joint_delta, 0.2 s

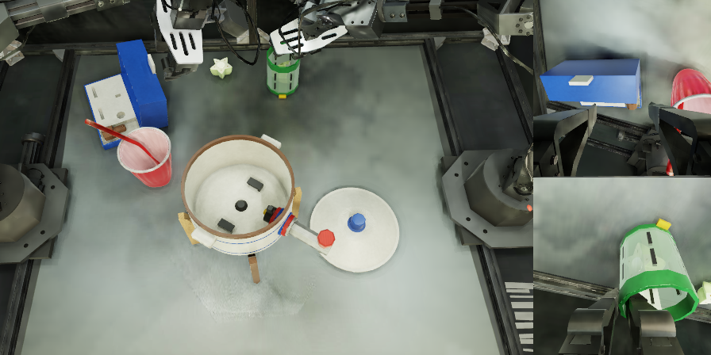R joints -35 17 10 -25 42 51, 324 -96 83, 43 16 -89, -35 94 0, 4. L joints 25 17 -12 14 102 12, 214 156 190, 7 33 -94, -95 -26 -16, 51. Camera -317 -14 778, 44 -1 -90, -3 -100 0

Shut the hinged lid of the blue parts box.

R502477493509517487496 L563537486481514538501
